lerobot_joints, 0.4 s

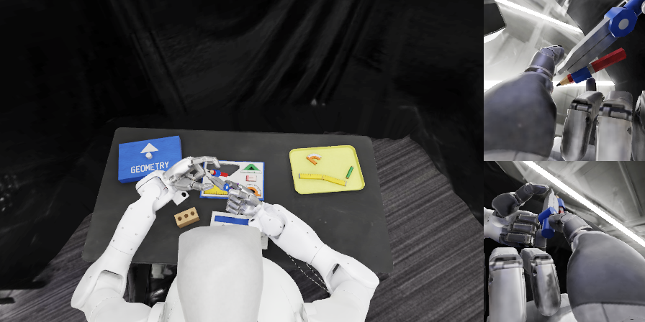R joints 30 -31 32 88 -4 30 10, 394 14 278, -10 53 84, -52 -75 41, 14, tips -41 -85 195, -40 -105 195, -22 -77 99, -3 -78 93, 16 -85 82. L joints 28 -39 62 98 -64 25 24, 408 54 353, -34 -93 11, 94 -32 14, 50, tips -53 63 200, -54 123 199, -28 75 100, -8 77 94, 9 86 86. Camera 78 -28 1154, 43 -1 -90, -1 -100 0
{"right_j1.pos": 30.3, "right_j2.pos": -31.2, "right_j3.pos": 31.5, "right_j4.pos": 88.2, "right_j5.pos": -3.7, "right_j6.pos": 29.8, "right_j7.pos": 10.3, "right_grip.pos": 15, "right_thumb_x.pos": -41.3, "right_thumb_y.pos": -85.1, "right_thumb_z.pos": 194.9, "right_index_x.pos": -40.4, "right_index_y.pos": -105.0, "right_index_z.pos": 194.8, "right_middle_x.pos": -22.3, "right_middle_y.pos": -77.1, "right_middle_z.pos": 98.7, "right_ring_x.pos": -2.7, "right_ring_y.pos": -78.1, "right_ring_z.pos": 93.0, "right_little_x.pos": 15.9, "right_little_y.pos": -85.0, "right_little_z.pos": 82.5, "left_j1.pos": 27.6, "left_j2.pos": -38.5, "left_j3.pos": 62.0, "left_j4.pos": 98.0, "left_j5.pos": -64.0, "left_j6.pos": 25.3, "left_j7.pos": 24.3, "left_grip.pos": 52, "left_thumb_x.pos": -53.4, "left_thumb_y.pos": 63.3, "left_thumb_z.pos": 199.8, "left_index_x.pos": -53.5, "left_index_y.pos": 122.7, "left_index_z.pos": 198.8, "left_middle_x.pos": -27.6, "left_middle_y.pos": 74.9, "left_middle_z.pos": 99.9, "left_ring_x.pos": -7.9, "left_ring_y.pos": 76.9, "left_ring_z.pos": 94.0, "left_little_x.pos": 9.4, "left_little_y.pos": 85.9, "left_little_z.pos": 86.2}

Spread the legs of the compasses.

{"right_j1.pos": 30.3, "right_j2.pos": -31.2, "right_j3.pos": 31.5, "right_j4.pos": 88.2, "right_j5.pos": -3.7, "right_j6.pos": 29.8, "right_j7.pos": 10.3, "right_grip.pos": 3, "right_thumb_x.pos": -41.4, "right_thumb_y.pos": -84.9, "right_thumb_z.pos": 195.1, "right_index_x.pos": -40.5, "right_index_y.pos": -105.0, "right_index_z.pos": 194.8, "right_middle_x.pos": -22.3, "right_middle_y.pos": -77.2, "right_middle_z.pos": 98.6, "right_ring_x.pos": -2.7, "right_ring_y.pos": -78.1, "right_ring_z.pos": 93.0, "right_little_x.pos": 15.9, "right_little_y.pos": -85.0, "right_little_z.pos": 82.5, "left_j1.pos": 27.9, "left_j2.pos": -39.7, "left_j3.pos": 62.8, "left_j4.pos": 96.0, "left_j5.pos": -63.6, "left_j6.pos": 27.2, "left_j7.pos": 26.2, "left_grip.pos": 55, "left_thumb_x.pos": -53.2, "left_thumb_y.pos": 63.8, "left_thumb_z.pos": 199.7, "left_index_x.pos": -53.3, "left_index_y.pos": 122.2, "left_index_z.pos": 198.7, "left_middle_x.pos": -27.6, "left_middle_y.pos": 74.9, "left_middle_z.pos": 99.9, "left_ring_x.pos": -7.8, "left_ring_y.pos": 76.8, "left_ring_z.pos": 94.2, "left_little_x.pos": 9.4, "left_little_y.pos": 86.0, "left_little_z.pos": 86.1}
